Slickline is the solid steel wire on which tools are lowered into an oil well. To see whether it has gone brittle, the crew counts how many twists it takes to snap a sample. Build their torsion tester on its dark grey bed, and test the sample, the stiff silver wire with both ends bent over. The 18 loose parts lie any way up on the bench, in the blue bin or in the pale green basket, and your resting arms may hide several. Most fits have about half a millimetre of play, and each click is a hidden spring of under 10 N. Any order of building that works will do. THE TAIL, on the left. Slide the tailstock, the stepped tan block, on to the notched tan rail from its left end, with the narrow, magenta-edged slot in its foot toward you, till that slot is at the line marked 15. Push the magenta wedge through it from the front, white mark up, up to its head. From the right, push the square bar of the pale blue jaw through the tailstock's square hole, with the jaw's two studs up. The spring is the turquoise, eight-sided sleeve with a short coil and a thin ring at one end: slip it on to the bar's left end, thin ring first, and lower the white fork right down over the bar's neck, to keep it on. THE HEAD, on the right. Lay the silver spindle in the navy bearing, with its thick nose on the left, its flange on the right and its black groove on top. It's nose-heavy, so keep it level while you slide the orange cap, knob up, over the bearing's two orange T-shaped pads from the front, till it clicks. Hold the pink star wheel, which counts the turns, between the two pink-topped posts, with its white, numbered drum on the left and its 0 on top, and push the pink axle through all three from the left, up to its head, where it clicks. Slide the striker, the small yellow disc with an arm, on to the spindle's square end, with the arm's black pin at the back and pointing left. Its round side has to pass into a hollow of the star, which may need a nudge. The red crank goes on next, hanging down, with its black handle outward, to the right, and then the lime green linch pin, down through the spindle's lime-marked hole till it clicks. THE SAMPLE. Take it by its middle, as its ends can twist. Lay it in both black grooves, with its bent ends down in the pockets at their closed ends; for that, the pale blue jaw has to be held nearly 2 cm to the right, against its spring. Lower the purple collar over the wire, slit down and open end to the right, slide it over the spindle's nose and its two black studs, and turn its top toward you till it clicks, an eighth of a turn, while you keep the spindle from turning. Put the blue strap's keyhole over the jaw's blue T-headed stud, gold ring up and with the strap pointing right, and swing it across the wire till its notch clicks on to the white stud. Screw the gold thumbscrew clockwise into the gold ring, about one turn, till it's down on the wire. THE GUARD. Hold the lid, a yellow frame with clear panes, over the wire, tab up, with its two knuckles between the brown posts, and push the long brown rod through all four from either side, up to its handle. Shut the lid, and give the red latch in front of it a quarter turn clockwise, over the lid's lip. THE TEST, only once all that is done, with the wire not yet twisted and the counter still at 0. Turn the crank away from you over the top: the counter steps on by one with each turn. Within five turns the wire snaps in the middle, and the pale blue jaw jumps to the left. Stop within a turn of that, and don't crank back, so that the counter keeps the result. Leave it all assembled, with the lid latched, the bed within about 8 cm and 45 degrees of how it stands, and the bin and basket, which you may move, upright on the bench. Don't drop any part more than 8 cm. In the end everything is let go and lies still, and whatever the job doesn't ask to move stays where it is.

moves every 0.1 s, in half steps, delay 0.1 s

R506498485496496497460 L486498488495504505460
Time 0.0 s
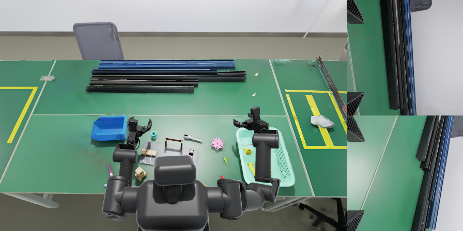C557 R608793437469558575592499539108e606766309 L447796439517528595598500483108e430790295

R512496470493490493460 L475496475491510507460
R520494453490484487460 L455488463487516512460e413480495
R523496441486482486463 L448490454484518516462e399470495
R519496459491490489478 L458490469490510513478
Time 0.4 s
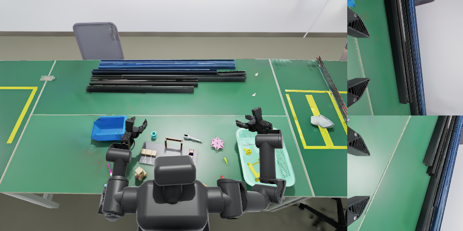C557 R610792430466564569588496547067e610762306 L441796433523537590596504474068e421788295

R519496459491488489488 L464492468489512511487
R519496443486482488500 L458494455484518514495
R526492448488486487500 L449488464488514516500
R524494449488484487500 L453488464488514514500
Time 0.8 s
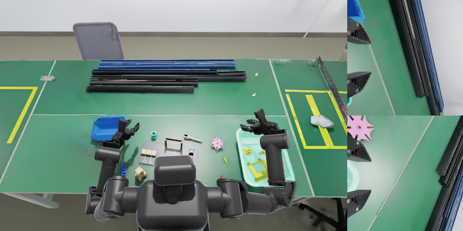C557 R614791421465572560583494556051e617755301 L433794425528548583592510463051e406782294

R522496439486480486500 L450492454482518514500
R526494448490486487500 L451490462486514514500
R524496449488486487500 L453490462488514514500
R524498438486482486500 L453494452484518514500
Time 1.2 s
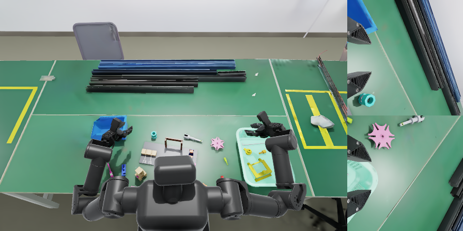C557 R618790410465579550575492565051e622748296 L424792417533559574586513452050e393773293

R524494451488484485500 L453492462486514514500
R521496447488484487500 L453494462486514514500
R523494441486480486500 L450496454482518514500
R522496449488484487500 L451494462486514514500
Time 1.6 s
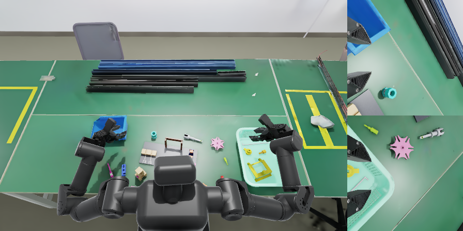C557 R622788399467587538565492575051e625742291 L416791408535570563578515440050e382762291

R522496449488486487500 L453494462486514514500
R524494438486482486500 L449496452482518516500
R522494449488484487500 L451494462486514516500
R522494451488484487500 L453496462486514514500
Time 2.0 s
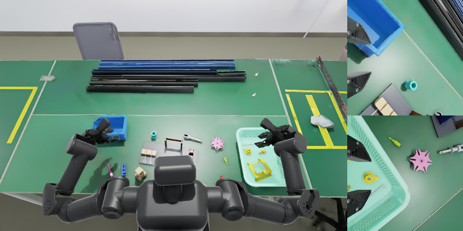C557 R627787388472592526555493583051e626738287 L407789400534579550569515429050e374749289

R523494441486482486500 L447496452482516514500
R520494451491486489500 L453496462486514514500
R516496456491486491500e505476477 L454496459486514514500
R518494453489486489500e507470477 L449496452482518514500
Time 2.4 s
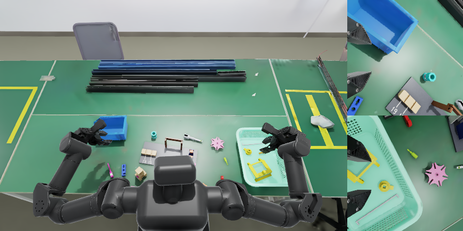C557 R631786378477596516545496589051e626737283 L398788391531587538559513420050e370739286

R517496460491488489500 L453494462485514512500
R512498468493490493500 L453496462485514512500
R511498472493492495500 L450494456484516514500
R509498477495494495500e504478487 L455494461486514514500
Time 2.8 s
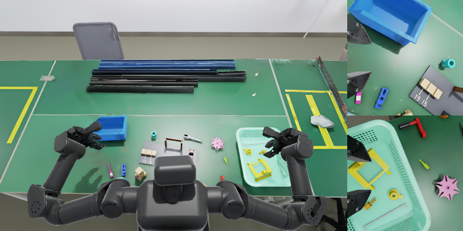C557 R634785370482598508537499593051e627733280 L388787383527593524548508413050e369735284

R504500487e505472489 L464496468487512512500
R501500494 L468496472489510509500
L473496477491508507500
L477498481493506505500
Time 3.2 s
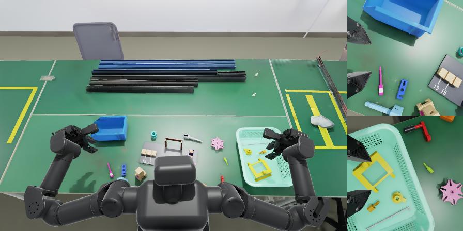C557 R635785368484598506536500593051e627730278 L381785376521597513539504408050e369732283

L484498488495504505500
Re504478498 L487498490497504504500e498484496
Re504476498 L489498489497504504500e497482494
R503502496 L486500488496504502500
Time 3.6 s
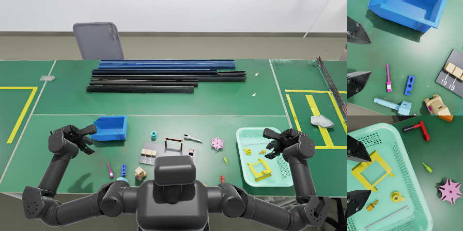C557 R635784368484598507535500593051e628729278 L378785373518598509536502407050e368731283

L488500487496504502500
L487498490496504502500
L491500491
Re502482500 L494500497
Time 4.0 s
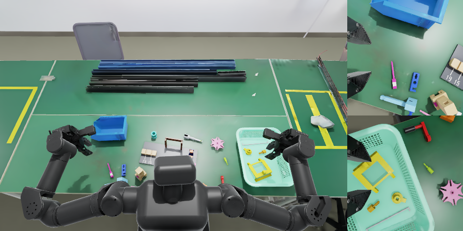C557 R635785368484598506535500593051e628728278 L376785371517598507533501406050e368729282

Re502484500 Le498488500
Le498486500
hold
hold
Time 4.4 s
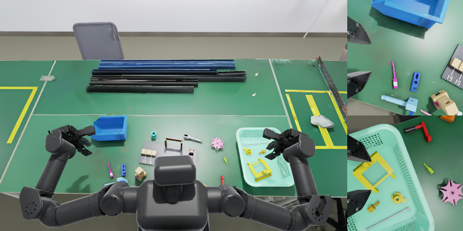C557 R635785368484599506535500594051e628726278 L376785371517598506533500406050e368728282

hold
hold
hold
hold
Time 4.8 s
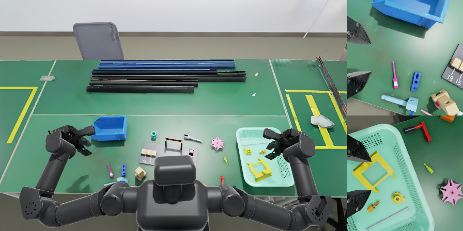C557 R635785368484598506535500593051e628726278 L376785371517598506533500406050e368728282

hold
L516510496498508500528
L531522492498514496528
L553538487497524492521
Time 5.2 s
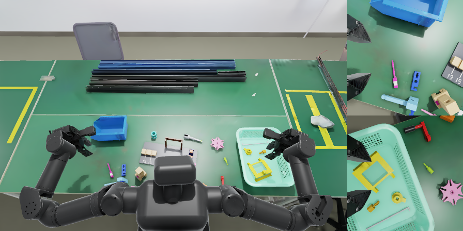C557 R635785368484598506535500593051e628726278 L377786371518598505530500405063e368728282

L564546484497532490508
L589564474496542486500
L605574470494550485500
L613582465492554483500
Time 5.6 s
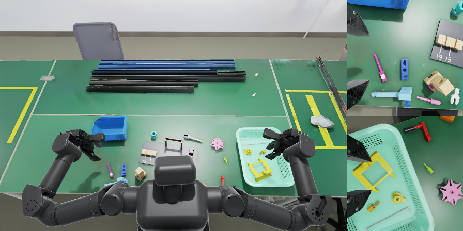C557 R635785368484598506535500594051e628726278 L392796368526597499505497400077e368728284

L611580468494554485500
L608582464492552485500
L608582462492554485500
L600580463492552487500
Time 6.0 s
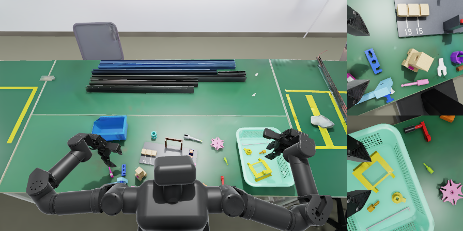C557 R635785368484598506535500594051e628726278 L416811363534593485466497406077e368722297

L594578462492550487500
L576566466493540489500
L563558470493532493500
L546546480495524495500
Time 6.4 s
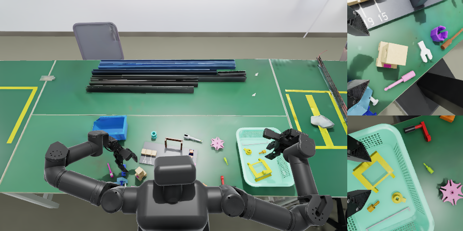C557 R635785368484598506535500594051e628726278 L434825357536589471438499421077e374715322

L536538483496518497500
L524532485498510498500
L520528485500508498500
L509516491
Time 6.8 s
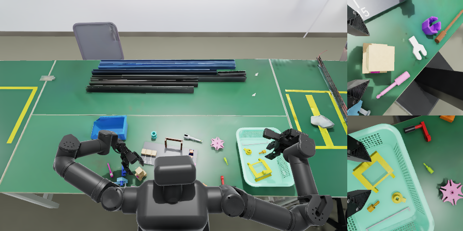C557 R635785368484598506535500594051e628726278 L442832355535587465430500429077e379717332

L504506498
hold
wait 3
L505514493
L508528487
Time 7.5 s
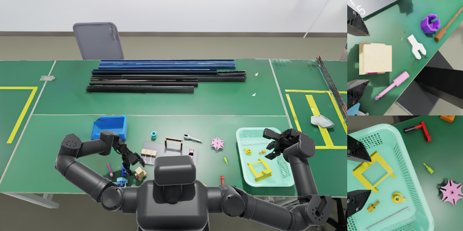C557 R635785368484598506535500594051e628726278 L443834354535587465429500429077e380718334

L504522487
L505518489
L507520493
L507520491
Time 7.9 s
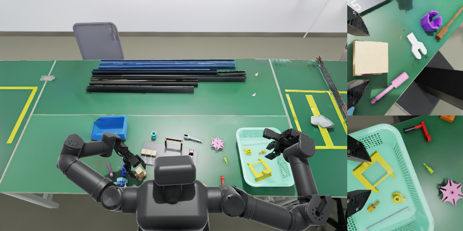C557 R635785368484598506535500594051e628726278 L444838352535587465429500429077e381720335

L505516493
L503512494
L503512496
L505514495
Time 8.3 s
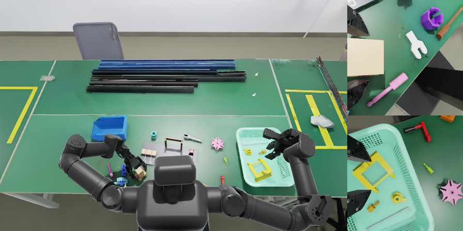C557 R635785368484598506535500594051e628726278 L445841350535587465429500430077e382722336

L505514493
L501508496
hold
hold
